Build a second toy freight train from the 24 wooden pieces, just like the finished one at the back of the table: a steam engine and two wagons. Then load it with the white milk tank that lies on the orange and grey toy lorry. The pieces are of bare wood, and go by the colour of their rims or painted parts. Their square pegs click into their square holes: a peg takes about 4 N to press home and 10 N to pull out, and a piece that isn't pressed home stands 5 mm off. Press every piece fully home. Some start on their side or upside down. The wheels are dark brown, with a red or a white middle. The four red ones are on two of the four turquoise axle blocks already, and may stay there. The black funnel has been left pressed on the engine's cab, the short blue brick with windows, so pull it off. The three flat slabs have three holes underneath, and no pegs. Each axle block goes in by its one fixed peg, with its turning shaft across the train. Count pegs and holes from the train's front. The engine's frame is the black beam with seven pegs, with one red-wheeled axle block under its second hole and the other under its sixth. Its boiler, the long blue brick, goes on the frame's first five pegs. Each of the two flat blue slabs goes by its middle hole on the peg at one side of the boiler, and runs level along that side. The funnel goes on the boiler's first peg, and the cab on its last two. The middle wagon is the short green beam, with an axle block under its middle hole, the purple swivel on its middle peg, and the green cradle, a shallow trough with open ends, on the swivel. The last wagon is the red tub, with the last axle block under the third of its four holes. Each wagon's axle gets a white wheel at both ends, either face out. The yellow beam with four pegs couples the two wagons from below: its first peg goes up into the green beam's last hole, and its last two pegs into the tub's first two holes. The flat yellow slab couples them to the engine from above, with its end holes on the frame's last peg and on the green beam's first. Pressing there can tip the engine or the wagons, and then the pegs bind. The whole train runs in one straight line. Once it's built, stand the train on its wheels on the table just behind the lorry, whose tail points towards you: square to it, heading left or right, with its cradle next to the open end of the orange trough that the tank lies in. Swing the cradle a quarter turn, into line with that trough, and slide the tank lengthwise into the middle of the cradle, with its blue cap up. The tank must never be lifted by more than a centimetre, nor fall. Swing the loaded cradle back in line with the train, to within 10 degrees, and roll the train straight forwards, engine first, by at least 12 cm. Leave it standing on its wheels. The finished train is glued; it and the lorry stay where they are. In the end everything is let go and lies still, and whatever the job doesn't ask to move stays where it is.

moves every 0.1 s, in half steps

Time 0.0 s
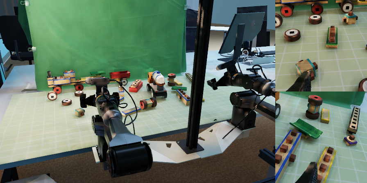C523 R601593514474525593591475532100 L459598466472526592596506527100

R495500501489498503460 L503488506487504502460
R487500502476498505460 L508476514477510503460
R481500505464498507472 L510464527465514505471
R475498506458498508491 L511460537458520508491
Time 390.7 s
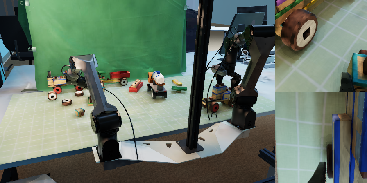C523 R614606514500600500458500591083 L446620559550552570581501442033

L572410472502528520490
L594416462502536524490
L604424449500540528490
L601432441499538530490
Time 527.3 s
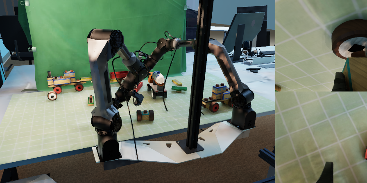C523 R505603555443582507505495600072 L472616476450586511478500402043

L495482504499538495490
L496482502499546495490
L496482502499550497490
L496482502500552500490
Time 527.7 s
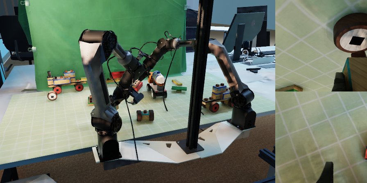C523 R505603555443582507505495600072 L473613477457587522455501411043

L496482502500552500490
L496482502501552503490
L497492501502550504490
L497500501504548505490
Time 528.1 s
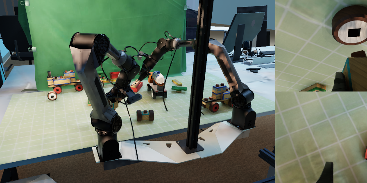C523 R505603555443582507505495600072 L472611477463587534432500426043

L497512501502532504490
L499518502502520501490
L499520502500510500490
L499520502
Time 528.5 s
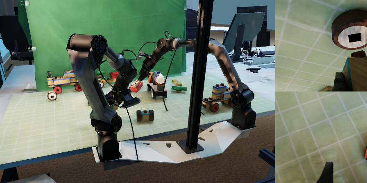C523 R505603555443582507505495600072 L472613477467586539424500435043

L499516502
L498518499
L498520499
L498518499
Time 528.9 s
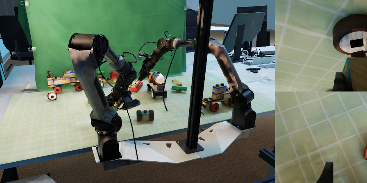C523 R505603555443582507505495600072 L472615477467586539424500436043

L498512499
L498508499
L497506498
L498506496
L498506496
L498504496
L497504498
L497504498
L498504499
L498504499
L498504499
L498504499
L498504499
